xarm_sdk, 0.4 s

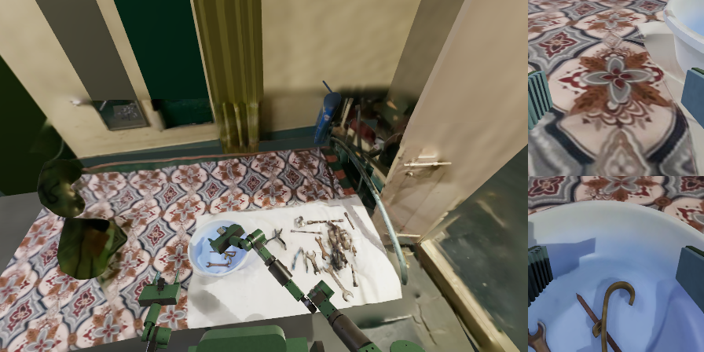R 640 180 140, 58 56 -59, 70 -72 0, 86. L 466 405 98, 93 1 -36, 0 -100 -2, 86. Camera -47 -45 1268, 69 -2 -72, -6 -100 -2
right.set_servo_cartesian([640.2, 180.5, 140.1, -179.9, -53.7, 44.1])
right.set_gripper_position(850)
left.set_servo_cartesian([466.1, 405.5, 97.8, -177.6, -68.8, -2.1])
left.set_gripper_position(850)

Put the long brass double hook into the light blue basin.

right.set_servo_cartesian([631.2, 169.0, 174.3, -180.6, -53.5, 44.1])
right.set_gripper_position(847)
left.set_servo_cartesian([467.4, 404.1, 99.6, -177.4, -68.8, -2.3])
